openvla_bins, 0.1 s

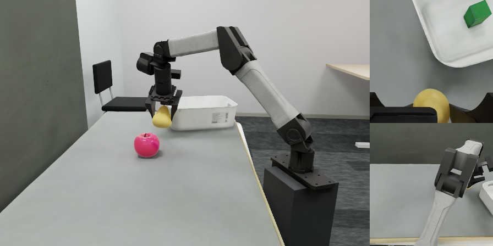R -82 -17 1136, 0 75 66, 99 11 -13, 63. Camera 393, 0 -96 -29

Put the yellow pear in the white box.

129 118 126 134 125 126 176
